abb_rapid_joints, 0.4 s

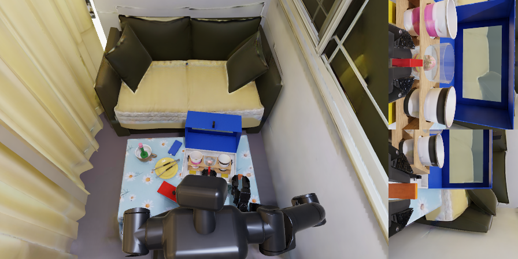R joints 145 -120 -71 -114 -38 -40 -85, 346 -247 122, 95 -15 -28, -16 -99 0, 25. L joints -15 18 -72 -99 34 6 62, 402 -76 90, 91 -14 -38, -16 -99 0, 12. Camera -143 45 1392, 54 -3 -84, -5 -100 1
T_ROB_R: MoveAbsJ [145.2,-120.1,-70.8,-113.6,-37.5,-40.0,-85.2], vmax, fine, tool0;
T_ROB_R: g_MoveTo 24.9;
T_ROB_L: MoveAbsJ [-15.4,17.6,-72.2,-98.9,34.3,5.8,61.6], vmax, fine, tool0;
T_ROB_L: g_MoveTo 12.1;

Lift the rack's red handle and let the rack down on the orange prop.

T_ROB_R: MoveAbsJ [148.3,-119.6,-74.7,-114.0,-37.3,-38.9,-83.6], vmax, fine, tool0;
T_ROB_R: g_MoveTo 10.4;
T_ROB_L: MoveAbsJ [-21.8,14.7,-62.1,-108.1,57.2,29.5,69.1], vmax, fine, tool0;
T_ROB_L: g_MoveTo 0.0;
